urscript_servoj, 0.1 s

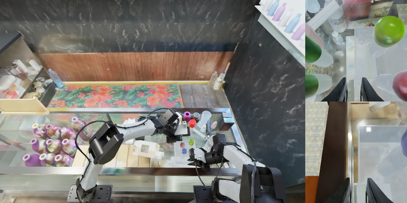R joints -6 71 24 -48 -49 -97, 142 -197 41, 2 76 -65, 100 -3 0, 18. L joints -53 123 90 -22 24 32, 268 -156 65, 0 -66 -75, -100 3 -2, 18. Camera -106 -11 859, 63 2 -78, 1 -100 -1
servoj([-0.1028, 1.2477, 0.4173, -0.8310, -0.8558, -1.6906]) # right
rq_move(209) # right
servoj([-0.9202, 2.1491, 1.5777, -0.3897, 0.4115, 0.5570]) # left
rq_move(209) # left

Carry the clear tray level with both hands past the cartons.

servoj([-0.0973, 1.2536, 0.4169, -0.8216, -0.8642, -1.6833]) # right
rq_move(210) # right
servoj([-0.9230, 2.2023, 1.5744, -0.3733, 0.4062, 0.5462]) # left
rq_move(212) # left
